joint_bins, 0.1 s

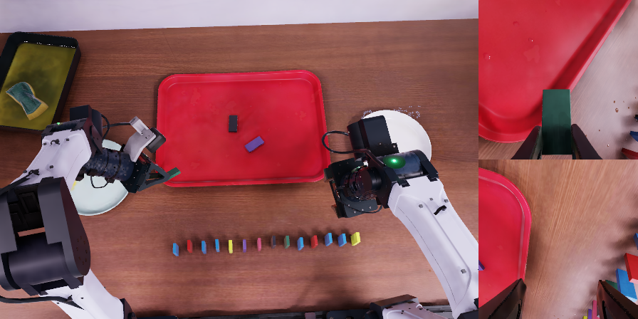R joints 9 78 55 -55 -11 86, 256 -171 115, 16 22 -96, -95 -24 -21, 46. L joints 9 109 68 -54 43 53, 323 185 68, 3 -68 -73, -68 -55 48, 19. Camera 27 28 902, 36 -1 -93, -4 -100 0

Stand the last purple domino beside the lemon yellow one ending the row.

138 136 135 128 138 134 122 130 124 123 128 128 116 35
